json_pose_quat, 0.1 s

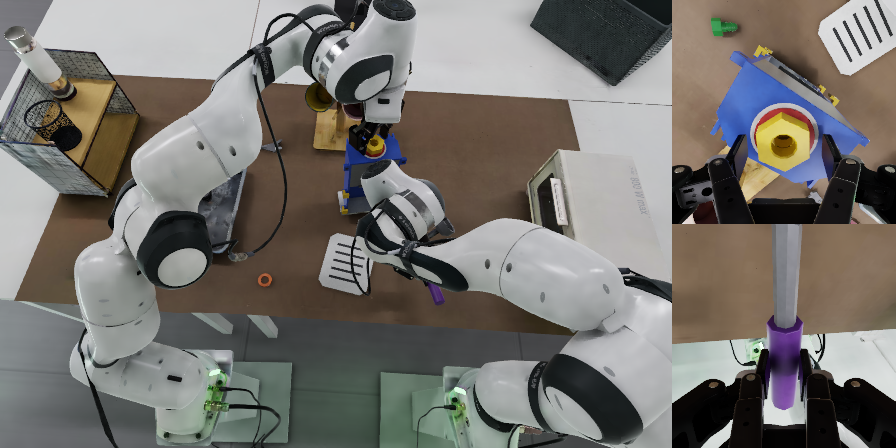R 256 -214 103, -40 -46 -79, 34 -88 34, 26. L 516 -51 287, -1 -1 -100, -71 71 0, 66. Camera -40 12 1045, 41 1 -91, 6 -100 1
{"right": {"position": [0.256, -0.214, 0.103], "rotation": [0.215, 0.938, 0.126, -0.241], "gripper": 0.026}, "left": {"position": [0.516, -0.051, 0.287], "rotation": [0.007, 0.382, -0.924, 0.001], "gripper": 0.066}}

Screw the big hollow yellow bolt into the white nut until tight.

{"right": {"position": [0.265, -0.254, 0.091], "rotation": [0.126, 0.962, 0.133, -0.203], "gripper": 0.000}, "left": {"position": [0.512, -0.046, 0.319], "rotation": [0.006, 0.391, -0.920, 0.000]}}
